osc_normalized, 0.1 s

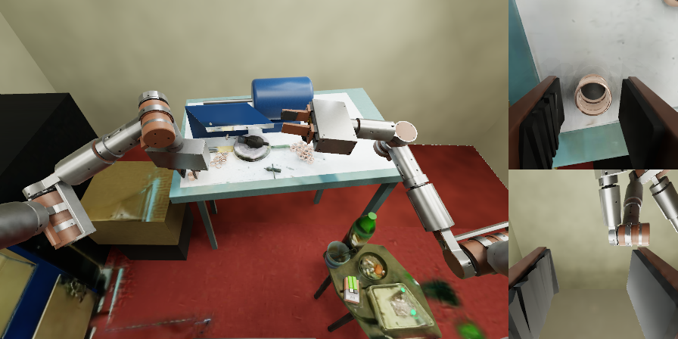R 609 -80 229, 4 99 9, -100 4 -1, 40. L 615 191 32, 20 -2 -98, -9 -100 0, 31. Base. Head 0 49. Camera 152 -2 589, 65 0 -76, 0 -100 0

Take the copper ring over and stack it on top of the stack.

[0.000, 0.000, 0.000, 0.000, 0.000, 0.000, -0.10, 0.000, 0.000, 0.000, 0.000, 0.000, 0.000, -0.20, 0.000, 0.000, 0.000, 0.000, 0.000]
